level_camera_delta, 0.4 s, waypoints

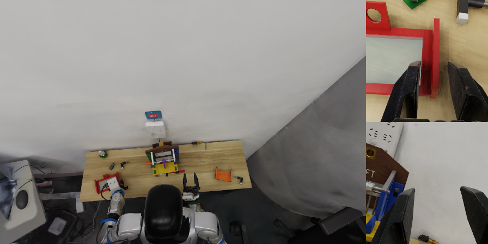R 52 986 178, -13 -35 93, 94 -34 0, 44. L -350 1182 178, -26 70 67, 93 -1 37, 25. Camera 1205, 2 90 43, 100 -2 0

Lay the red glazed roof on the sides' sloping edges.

R500500500500500500501 L499500500500500500475
